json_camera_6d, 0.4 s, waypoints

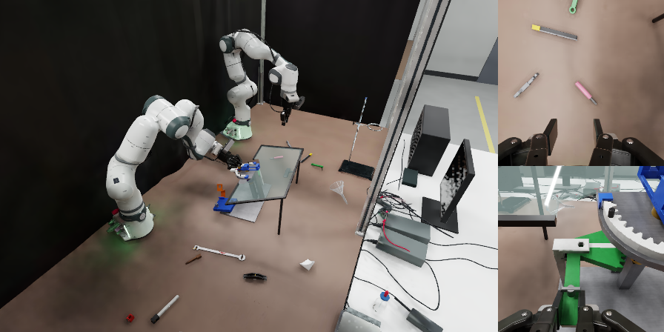R -31 18 1671, 82 57 6, -34 57 -75, 19. L 227 -275 1778, -3 78 62, -45 55 -70, 44. Camera 1122, 0 -80 -60
{"right": {"position": [-0.031, 0.018, 1.671], "rotation": [0.464, -0.595, -0.656, -0.338, 0.566, -0.752], "gripper": 0.019}, "left": {"position": [0.227, -0.275, 1.778], "rotation": [0.891, 0.303, -0.337, -0.452, 0.547, -0.704], "gripper": 0.044}}

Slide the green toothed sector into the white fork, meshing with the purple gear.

{"right": {"position": [-0.027, 0.018, 1.668], "rotation": [0.458, -0.586, -0.668, -0.351, 0.572, -0.742], "gripper": 0.000}, "left": {"position": [0.227, -0.275, 1.778], "rotation": [0.889, 0.305, -0.343, -0.458, 0.545, -0.703], "gripper": 0.044}}
